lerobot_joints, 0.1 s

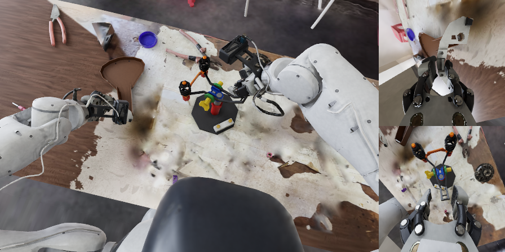R joints 61 -73 -47 -80 51 -18 51, 507 -36 281, 29 45 -84, 83 -56 -2, 50. L joints 76 36 -73 -125 46 -23 -14, 414 369 157, 59 -9 -81, -81 1 -59, 18. Camera 159 27 868, 31 7 -95, 22 -98 0
{"right_j1.pos": 61.4, "right_j2.pos": -72.9, "right_j3.pos": -47.1, "right_j4.pos": -79.8, "right_j5.pos": 51.5, "right_j6.pos": -18.1, "right_j7.pos": 50.9, "right_grip.pos": 41, "left_j1.pos": 76.0, "left_j2.pos": 35.6, "left_j3.pos": -72.8, "left_j4.pos": -125.3, "left_j5.pos": 46.1, "left_j6.pos": -23.0, "left_j7.pos": -14.3, "left_grip.pos": 15}

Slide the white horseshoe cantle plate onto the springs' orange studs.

{"right_j1.pos": 59.2, "right_j2.pos": -76.0, "right_j3.pos": -44.9, "right_j4.pos": -75.9, "right_j5.pos": 51.8, "right_j6.pos": -19.0, "right_j7.pos": 48.9, "right_grip.pos": 42, "left_j1.pos": 79.6, "left_j2.pos": 35.1, "left_j3.pos": -79.2, "left_j4.pos": -127.8, "left_j5.pos": 38.5, "left_j6.pos": -17.4, "left_j7.pos": -23.4, "left_grip.pos": 0}
